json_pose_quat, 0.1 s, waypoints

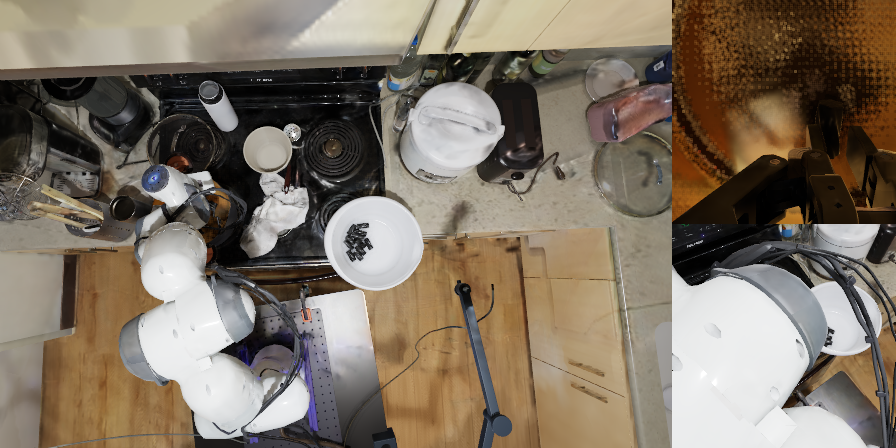R 551 132 35, 0 0 -100, 59 81 0, 21. Camera 261 -240 1250, 12 -2 -99, -19 -98 0
{"arm": {"position": [0.551, 0.132, 0.035], "rotation": [0.003, 0.309, 0.951, -0.001], "gripper": 0.021}}

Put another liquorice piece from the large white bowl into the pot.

{"arm": {"position": [0.551, 0.132, 0.125], "rotation": [0.000, 0.312, 0.950, -0.002]}}
